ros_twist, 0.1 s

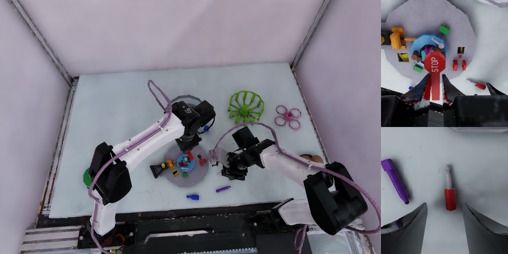R 198 -160 26, 2 51 -86, 100 -9 -3, 42. L 268 5 132, 26 13 -95, 43 -90 -1, 11. Camera -91 5 923, 49 -2 -87, -7 -100 -1

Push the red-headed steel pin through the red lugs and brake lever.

right_twist: {linear: {x: 0.000, y: 0.001, z: -0.007}, angular: {x: 0.00, y: -0.05, z: 0.01}}
right_gripper: {position: 0.042}
left_twist: {linear: {x: 0.000, y: 0.000, z: 0.000}, angular: {x: 0.00, y: 0.00, z: 0.00}}
left_gripper: {position: 0.000}
